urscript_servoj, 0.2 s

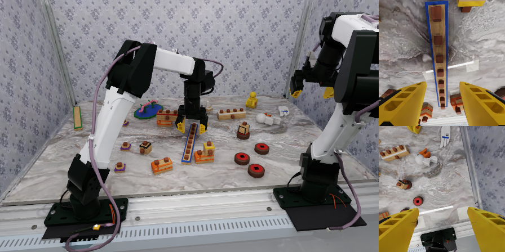R joints -21 68 72 -73 -3 -7, 237 -384 217, 37 -8 -93, -23 -97 0, 87. L joints -45 128 108 -70 0 -30, 310 2 56, 0 0 -100, -25 -97 0, 58. Camera -441 78 510, 86 -8 -50, -9 -100 0
servoj([-0.3675, 1.1838, 1.2593, -1.2667, -0.0598, -0.1177]) # right
rq_move(17) # right
servoj([-0.7801, 2.2280, 1.8804, -1.2201, 0.0064, -0.5215]) # left
rq_move(96) # left

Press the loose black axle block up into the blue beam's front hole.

rq_move(14) # right
servoj([-0.7663, 2.2424, 1.8810, -1.2112, 0.0123, -0.5330]) # left
